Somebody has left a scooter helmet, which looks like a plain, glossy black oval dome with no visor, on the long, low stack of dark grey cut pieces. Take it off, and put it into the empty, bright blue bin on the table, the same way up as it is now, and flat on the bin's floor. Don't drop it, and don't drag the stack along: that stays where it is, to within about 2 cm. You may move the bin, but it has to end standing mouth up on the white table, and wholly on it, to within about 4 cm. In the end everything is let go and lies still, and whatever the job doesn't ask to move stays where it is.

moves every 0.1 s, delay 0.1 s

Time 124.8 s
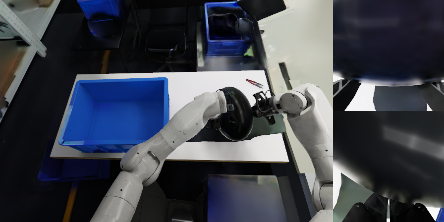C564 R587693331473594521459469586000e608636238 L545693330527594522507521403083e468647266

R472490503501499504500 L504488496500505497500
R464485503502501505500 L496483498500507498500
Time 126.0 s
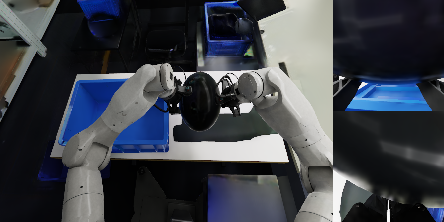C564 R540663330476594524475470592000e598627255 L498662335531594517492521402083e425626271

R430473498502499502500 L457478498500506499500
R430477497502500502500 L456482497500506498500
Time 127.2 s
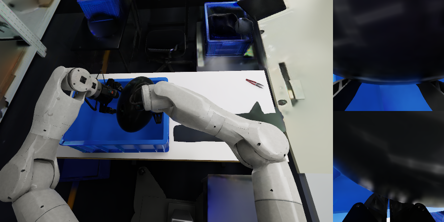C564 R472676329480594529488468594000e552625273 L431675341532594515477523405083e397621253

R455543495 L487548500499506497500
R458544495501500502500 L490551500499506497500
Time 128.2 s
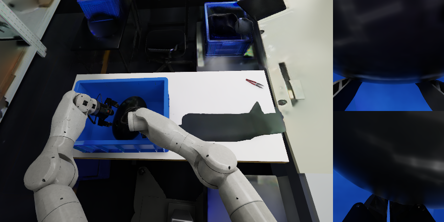C564 R456715328483594530493468595000e528643263 L415713341533594512472522406083e405632257

R482495497501497504500 L517505500500504497500
R483491498502497503500 L518502500500503497500
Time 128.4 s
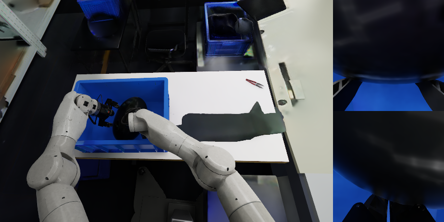C564 R455716327483594529493469595000e527644262 L415714341533594511472521407083e406633257

R484489499502497503500 L518500501501503497500
R484488499502497504500 L518499501501503497500
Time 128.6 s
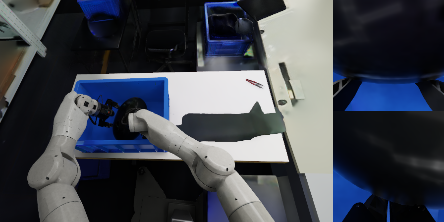C564 R455716327483594529493469595000e527644262 L415714341533594512472522406083e406633257

R483488499502497504500 L518499501500503497500
R483489499502497503500 L518499501500503497500
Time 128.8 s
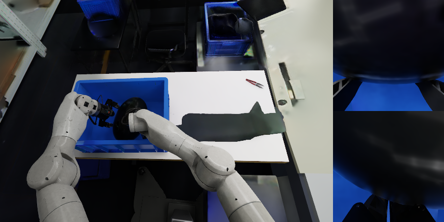C564 R455716328482594529493469595000e527644262 L415714341533594512472522406083e406633257

R483489499502497503500 L518499501500503497500
R483489499502497503500 L518499501501503497500
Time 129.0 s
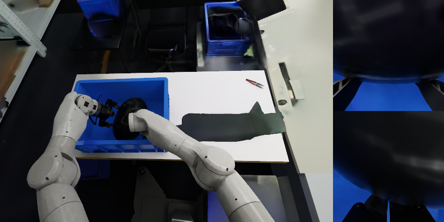C564 R455716328483594529493469595000e527644262 L415714341533594512472521406083e406633257

R486492499502497503500 L514502501500503498500
R489495499502498502500 L510504500
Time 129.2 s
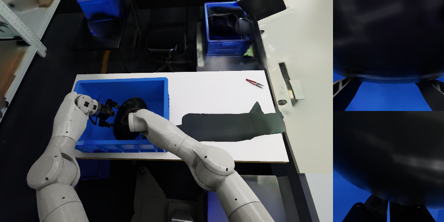C564 R455716328483594529493469595000e527644262 L415715341533594512472522406083e406633257

R492497500 L505504499500501499500
R496498500501499501500 L502503498500500500500
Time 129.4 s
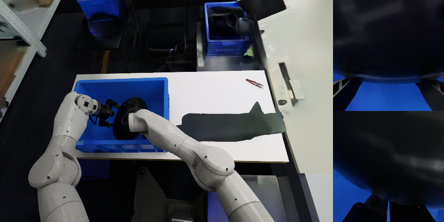C564 R455716328483594530493468595000e527644262 L415715341533593512472522407083e406633257

R500495498 L499500500
R503493496 L495498501
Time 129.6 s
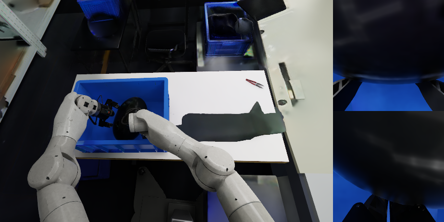C564 R455716328482594530493468594000e528644262 L415715341534593512472522407083e406633258

R506488504 L492490501
R509483512 L490483500
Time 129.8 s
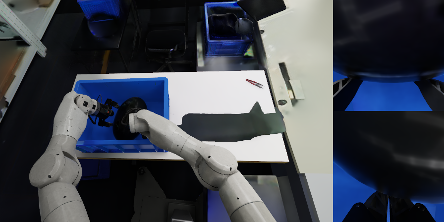C564 R456714328482594530492468595000e530644263 L413713342534593511471522407083e406632258

R509468520500500501500 L491469500
R509458524499500502500 L492459500501499501500
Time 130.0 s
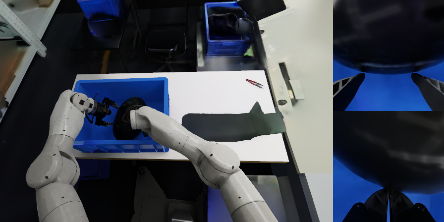C564 R458709331481594529492469595000e531641265 L411708341534594511472521407083e404630257

R505445525499499503540 L496446500503498501500
R502439523499499504540 L502439498504499501500
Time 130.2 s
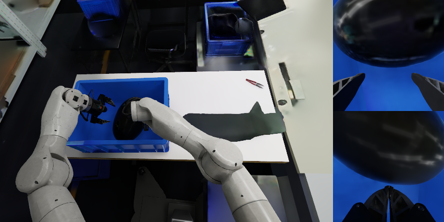C564 R459698335479594528492470595011e532635268 L410697341532594513474522406083e400626254

R496434517499498505540 L507436498505499501500
R494434510498498506540 L510436497506499501500
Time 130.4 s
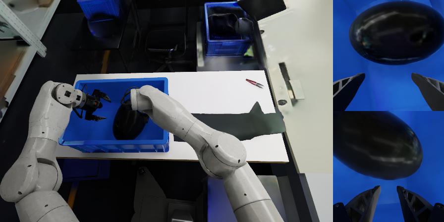C564 R459685339476593526492471595043e532628270 L410683341531593517475525407083e395622250

R494440504498498505538 L509443497505499501500
R497447502498498504523 L507450498504499501500
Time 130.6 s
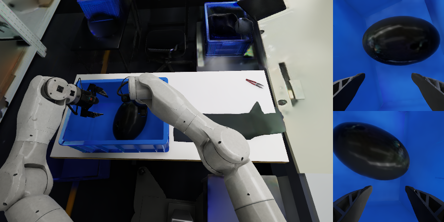C564 R458673340472593524491473596073e532622272 L412671340530593521476529407083e393619247

R499460501499498503508 L503464498
R501471501 L500474499502500500500
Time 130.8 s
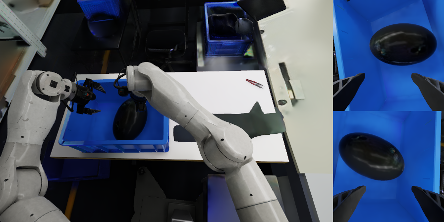C564 R457664340469593522490474596081e532617272 L413662340530593523476530408083e392616246

R501486501 L499488499
R499494500 L500496500
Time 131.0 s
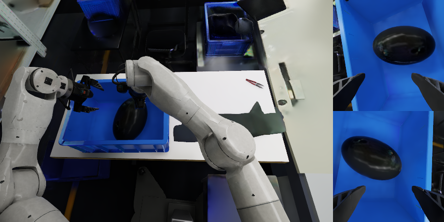C564 R457660340469592523490473596081e532616272 L413659340530592524476531408083e392616246

hold
hold
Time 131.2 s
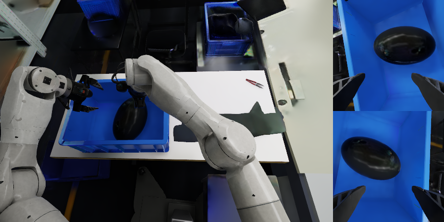C564 R457660340469592523490473596081e532615272 L413659340530592524476531408083e392615246

hold
hold
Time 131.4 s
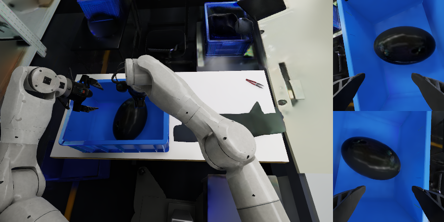C564 R457660340469592523490473596081e532615272 L413659340530592524476531408083e392615246

hold
hold
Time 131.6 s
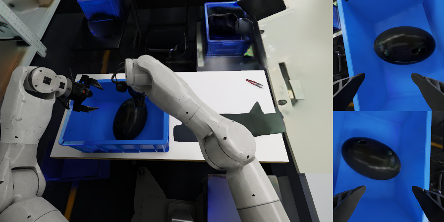C564 R457660340469592522490473596081e532615272 L413659340530592524476531408083e392615246

hold
hold
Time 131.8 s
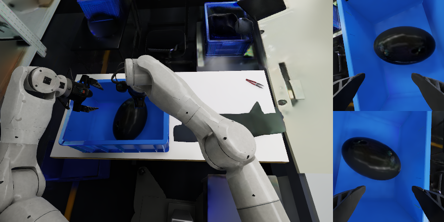C564 R457660340469592522490474596081e532615272 L413659340530592524476531408083e392615246

hold
hold
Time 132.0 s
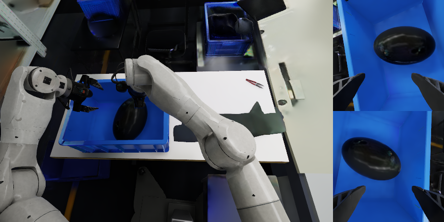C564 R457660340469592522490474596081e532615272 L413659340530592524476531408083e392615246

hold
hold
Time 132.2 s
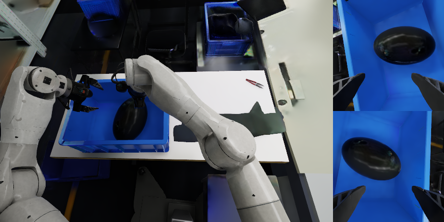C564 R457660340469592522490474596081e532615272 L413659340530592524476531408083e392615246

done
